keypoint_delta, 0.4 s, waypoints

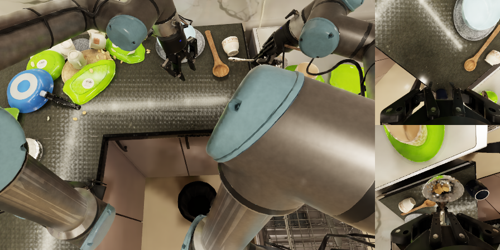R 190 623 547, -47 86 17, -34 0 -94, 13. L -44 611 501, 23 97 -9, 69 -10 72, 47. Camera 794, -6 89 45, 100 7 0

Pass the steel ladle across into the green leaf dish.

R669504525499500494506500518 L640546407521504475408508554
